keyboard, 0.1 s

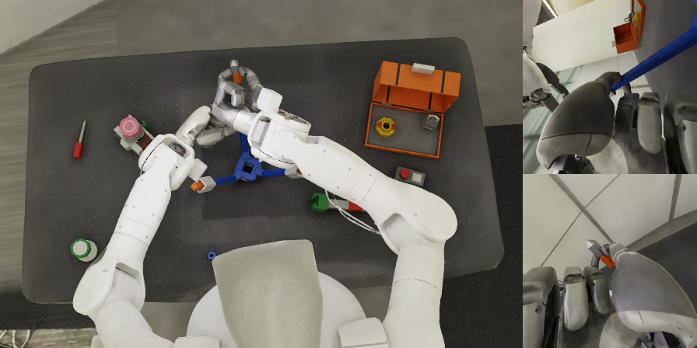R -57 1243 544, -9 1 100, 97 -22 9, 13, tips -45 -86 192, -42 -104 191, -23 -77 97, -4 -81 91, 15 -88 82. L -49 1406 490, 98 15 10, -16 47 87, 15, tips -41 85 194, -40 108 193, -21 75 100, -1 76 94, 18 83 84. Camera 1538, 0 97 24, 100 0 0

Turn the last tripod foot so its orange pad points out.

R> r6 s1 i2 e1 l1 x13 L> x15
